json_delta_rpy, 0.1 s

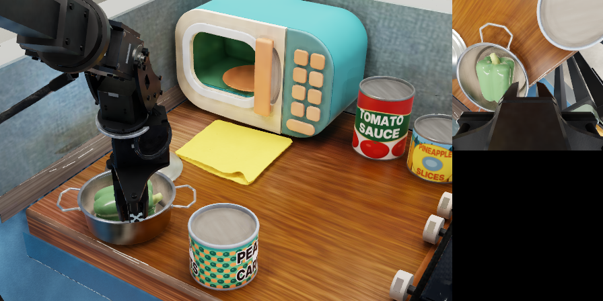R 201 94 64, 15 15 -98, -66 -72 -21, 18. Camera -135 -243 402, 70 49 -52, 57 -82 0

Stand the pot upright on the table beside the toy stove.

{"arm": {"position": {"x": 2.0, "y": 1.3, "z": -5.4}, "grip": 0.33}}
